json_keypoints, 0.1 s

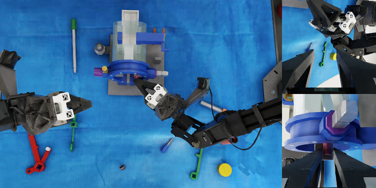R 12 -13 106, 69 70 -18, -1 -24 -97, 9. L -72 105 247, 32 -74 -59, 4 -61 79, 22. Camera -168 -2 809, 21 -2 -98, 1 -100 2
{"right": {"points": [-70.2, -98.0, 127.5, 12.3, -9.9, 120.2, 12.1, -16.9, 92.0]}, "left": {"points": [-110.2, 194.6, 317.2, -71.2, 92.4, 263.5, -72.8, 118.2, 229.9]}}

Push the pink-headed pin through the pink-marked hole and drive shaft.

{"right": {"points": [-68.5, -96.7, 127.4, 14.3, -7.1, 127.6, 13.9, -17.6, 84.7]}, "left": {"points": [-110.2, 194.6, 317.3, -71.3, 92.7, 263.2, -72.8, 117.9, 230.4]}}
